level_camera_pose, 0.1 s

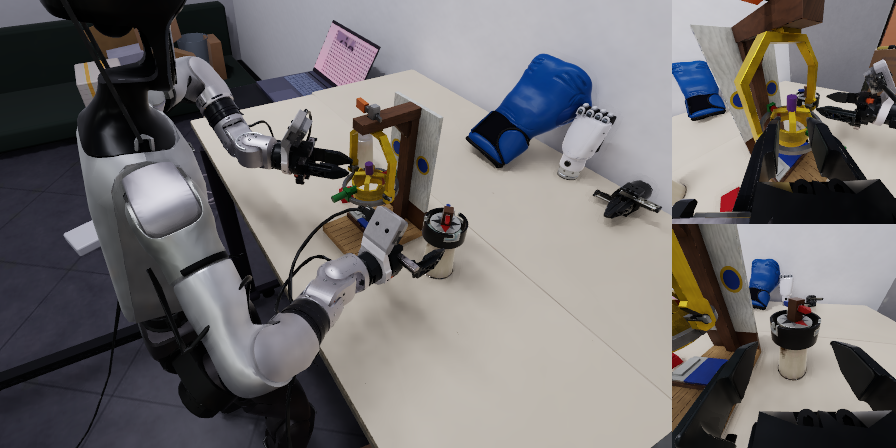R 136 480 520, 78 6 63, 63 0 -78, 81. L 13 423 651, 97 4 -23, -23 8 -97, 29. Camera 585, 0 65 76, 100 1 0
R534620380578506563563500422081 L503606413597504477477508403029

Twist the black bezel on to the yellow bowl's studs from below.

R535622381581502559559499419081 L503604413597502477477508403030
